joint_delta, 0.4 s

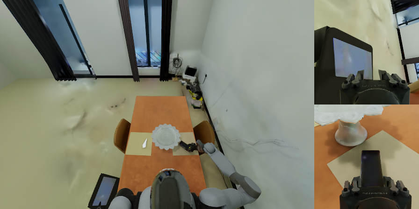R joints -36 30 -20 88 36 -27 -35, 519 -257 52, 40 50 -77, 79 -62 0, 56. L joints -63 68 133 -49 -109 11 48, 41 596 -163, 81 29 -52, 56 -9 82, 38. Camera -54 36 1300, 70 2 -72, 2 -100 -1

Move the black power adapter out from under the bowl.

R496456481567544491540459 L500500500500500500500501
